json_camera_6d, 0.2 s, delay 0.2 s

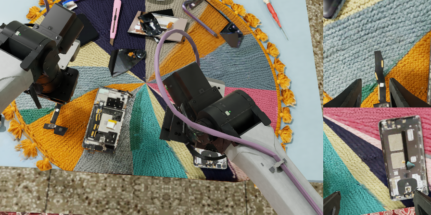R 62 46 836, -8 10 99, 97 23 5, 78. L -220 -35 870, -8 22 97, 96 29 1, 29. Camera 861, 14 -40 -91
{"right": {"position": [0.062, 0.046, 0.836], "rotation": [0.227, -0.967, 0.112, 0.971, 0.234, 0.052], "gripper": 0.078}, "left": {"position": [-0.220, -0.035, 0.870], "rotation": [0.280, -0.930, 0.238, 0.957, 0.291, 0.012], "gripper": 0.029}}

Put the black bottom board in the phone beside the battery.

{"right": {"position": [0.092, 0.047, 0.834], "rotation": [0.213, -0.975, 0.070, 0.976, 0.216, 0.039], "gripper": 0.090}, "left": {"position": [-0.212, -0.034, 0.877], "rotation": [0.276, -0.930, 0.241, 0.957, 0.289, 0.019], "gripper": 0.028}}
